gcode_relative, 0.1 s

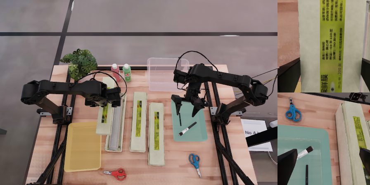R -18 -221 181, -71 20 -67, 5 97 24, 79. L 59 196 128, 19 -3 -98, -3 -100 2, 70. Camera -301 16 1025, 43 0 -90, 0 -100 0

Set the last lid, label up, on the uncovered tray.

T1 G91 G1 X0.0 Y0.0 Z0.0 A0.0 B0.0 C0.0 S79.8
T2 G91 G1 X-12.2 Y-14.9 Z0.9 A0.3 B-0.7 C-0.5 S28.0
